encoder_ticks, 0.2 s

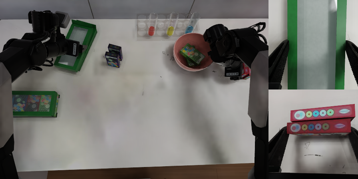R joints 9 146 -120 62 -48 111, 459 -386 30, 12 -73 -67, -96 9 -27, 88. L joints -9 135 -104 18 -4 6, 552 235 45, 59 -17 -79, -28 -96 0, 86. Camera 183 14 622, 30 -1 -95, -2 -100 0
2146,3706,677,2759,1503,3311,88,1949,3583,869,2253,2006,2113,86

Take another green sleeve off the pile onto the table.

2146,3706,677,2759,1503,3311,83,1951,3550,825,2322,1981,2147,82
